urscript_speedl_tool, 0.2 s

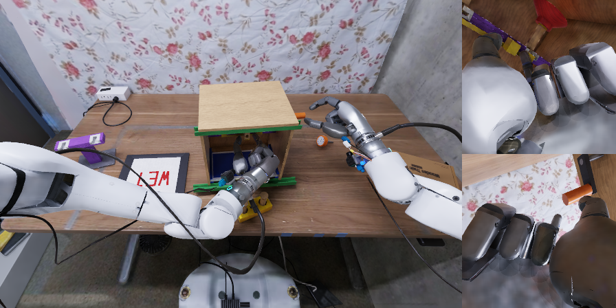R 228 392 514, -67 50 55, -46 30 -84, 35, tips -60 -142 229, -58 -186 231, -20 -142 134, -1 -145 130, 17 -145 120. L 43 444 476, -22 -50 84, 97 0 25, 34, tips -77 145 216, -77 190 217, -35 150 115, -16 152 116, 7 157 113. Camera 609, -1 74 68, 100 1 0

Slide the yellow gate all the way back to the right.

speedl(in_tool([0.000, 0.000, 0.000, 0.00, 0.00, 0.00]), a=5) # right
rq_move(155) # right
set_thumb([0.000, 0.000, 0.000]) # right
set_index([0.000, 0.000, 0.000]) # right
set_middle([0.000, 0.000, 0.000]) # right
set_ring([0.000, 0.000, 0.000]) # right
set_little([0.000, 0.000, 0.000]) # right
speedl(in_tool([0.003, 0.028, -0.006, 0.00, 0.00, 0.00]), a=5) # left
rq_move(155) # left
set_thumb([0.000, 0.000, 0.000]) # left
set_index([0.000, 0.000, 0.000]) # left
set_middle([0.000, 0.000, 0.000]) # left
set_ring([0.000, 0.000, 0.000]) # left
set_little([0.000, 0.000, 0.000]) # left
